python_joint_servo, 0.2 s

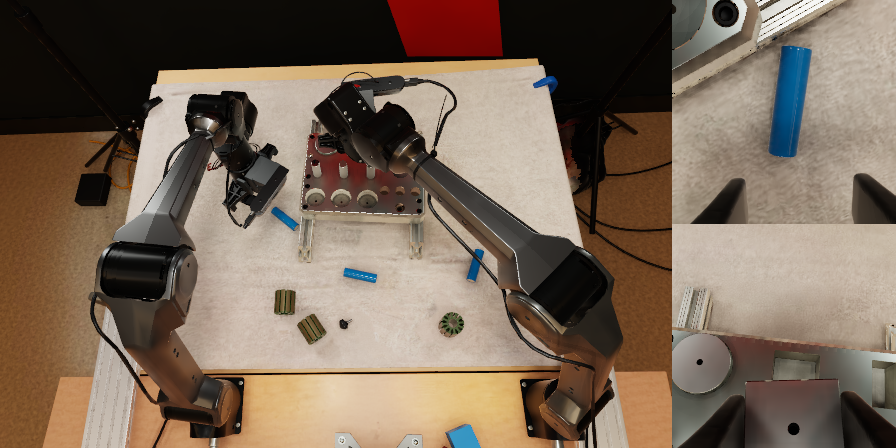R joints 42 114 -108 56 25 23, 452 23 184, 63 1 -78, 6 -100 4, 39. L joints -7 113 -89 78 9 109, 376 217 84, -11 -15 -98, -86 51 2, 43. Camera -5 25 870, 38 6 -92, 0 -100 -6
right.servo_j([0.735, 1.997, -1.877, 0.980, 0.435, 0.400])
right.gripper.move(0.039)
left.servo_j([-0.122, 1.967, -1.545, 1.353, 0.150, 1.898])
left.gripper.move(0.043)

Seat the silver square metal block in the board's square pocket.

right.servo_j([0.702, 2.114, -1.915, 0.966, 0.472, 0.461])
right.gripper.move(0.000)
left.servo_j([-0.150, 1.962, -1.450, 1.257, 0.102, 2.021])
left.gripper.move(0.042)
